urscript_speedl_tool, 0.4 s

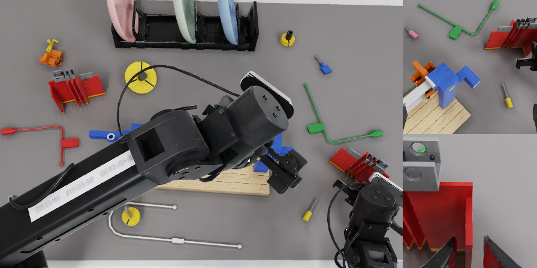R 427 783 228, 54 54 64, 76 0 -65, 19. L 132 530 234, 57 72 39, 67 -13 -73, 85. Camera 853, 4 91 42, 100 -4 0

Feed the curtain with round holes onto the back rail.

speedl(in_tool([-0.010, -0.002, 0.007, 0.00, 0.00, 0.00]), a=5) # right
rq_move(198) # right
speedl(in_tool([0.000, 0.000, 0.000, 0.00, 0.00, 0.00]), a=5) # left
rq_move(0) # left
